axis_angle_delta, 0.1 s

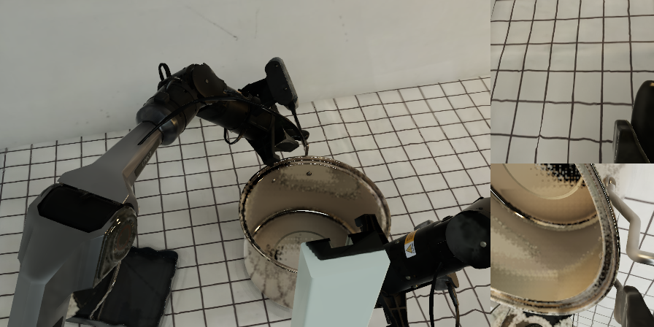R 146 -124 149, 26 49 -83, -95 1 -30, 24. L 427 -123 145, 13 -69 -71, -99 -3 -15, 26. Camera -178 78 813, 64 -14 -76, -21 -98 0

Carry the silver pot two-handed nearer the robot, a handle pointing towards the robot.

right position: -1.1 0.2 -0.9; rotation: 0.19 0.96 0.21 2.7; gripper: 1.8
left position: -0.3 -0.1 -0.9; rotation: 0.12 -0.36 -0.93 1.5; gripper: 1.1
